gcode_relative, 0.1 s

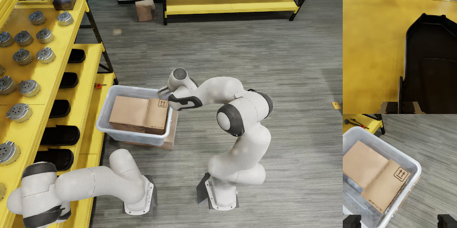R 537 22 241, 31 14 -94, 43 -90 0, 76. L -51 821 38, 7 55 -83, 100 -2 7, 5. Camera -196 50 1261, 49 -2 -87, -5 -100 -1

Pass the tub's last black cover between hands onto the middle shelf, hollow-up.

T1 G91 G1 X0.0 Y0.0 Z0.0 A0.0 B0.0 C0.0 S78.0
T2 G91 G1 X0.0 Y0.0 Z0.0 A0.0 B0.0 C0.0 S0.0
